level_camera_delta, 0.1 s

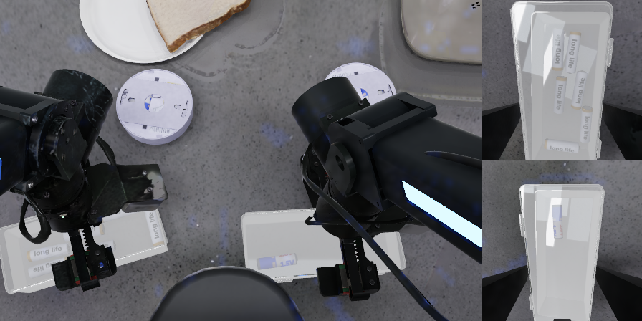R 93 659 116, -8 99 -15, -10 14 99, 81. L -184 659 120, -6 99 -16, -33 13 94, 80. Camera 719, 0 95 30, 100 0 0

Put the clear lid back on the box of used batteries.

R499504499506501497489 L499505500505501498489
